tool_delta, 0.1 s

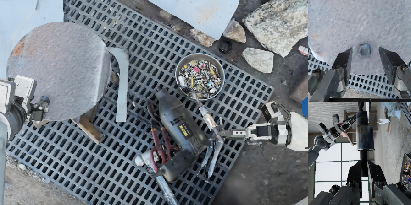R 160 1049 226, -100 -3 0, -3 100 -1, 10. L -271 1027 306, 12 86 49, 97 0 -25, 38. Camera 1373, 0 96 28, 100 0 0

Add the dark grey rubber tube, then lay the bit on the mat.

R500500500500500500490 L496501512501500498501
